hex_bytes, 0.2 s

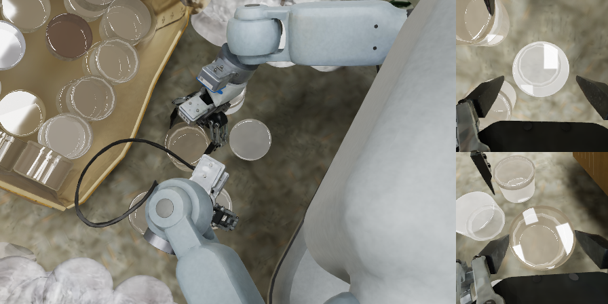R -87 992 251, -45 77 -46, -72 0 69, 92. L -42 989 120, 9 99 15, 87 -1 -48, 100. Camera 1067, 0 97 23, 100 0 0

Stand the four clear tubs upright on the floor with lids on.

7F37F3809800800800496801804804800800800000
